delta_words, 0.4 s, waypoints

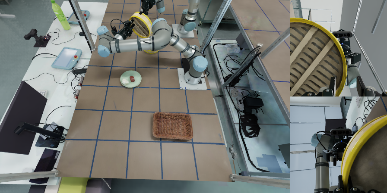R -24 618 1125, -55 21 -81, 12 98 18, 8. L -88 642 1034, 55 -21 81, -13 -98 -17, 36. Camera 1014, 2 88 48, 100 -2 0

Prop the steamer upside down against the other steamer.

R up 1 tipaway 0 close 8 L right 34 up 13 away 51 tipaway 0 close 1
